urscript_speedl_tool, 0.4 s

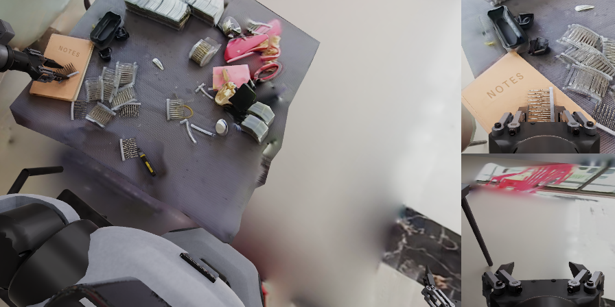R 497 870 -33, 19 58 79, 97 3 -25, 90. L -489 942 519, 39 88 25, 55 0 -84, 40. Camera 970, 0 96 28, 100 0 0

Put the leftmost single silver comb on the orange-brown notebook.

speedl(in_tool([0.000, 0.000, 0.000, 0.00, 0.00, 0.00]), a=5) # right
rq_move(0) # right
speedl(in_tool([0.002, 0.000, -0.001, 0.01, 0.00, -0.01]), a=5) # left
rq_move(95) # left
